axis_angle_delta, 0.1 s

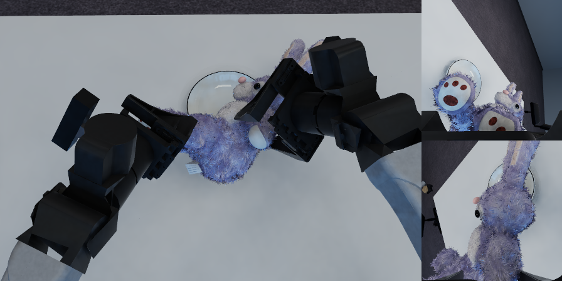R 332 -34 257, 49 45 -74, -31 -71 -63, 74. L 316 79 277, 84 -28 -46, 27 -51 82, 44. Camera 2 33 895, 44 1 -90, 1 -100 0

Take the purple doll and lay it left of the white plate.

right position: -0.1 -1.0 0.5; rotation: -0.52 0.13 -0.85 3.0
left position: 0.1 0.2 0.5; rotation: -0.42 -0.63 0.65 1.3; gripper: 0.1
